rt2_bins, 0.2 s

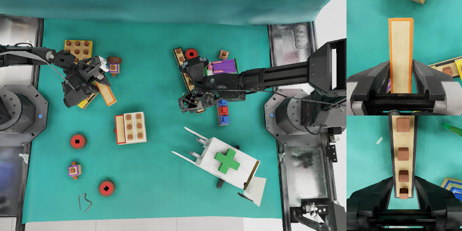R 43 -142 20, 0 -2 -100, 33 -94 2, 31. L 91 183 69, -12 -48 -87, -46 80 -38, 30. Camera -145 -12 826, 18 -5 -98, 0 -100 5

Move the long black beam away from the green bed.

0 128 141 135 128 127 132 255 128 128 128 128 128 128 255
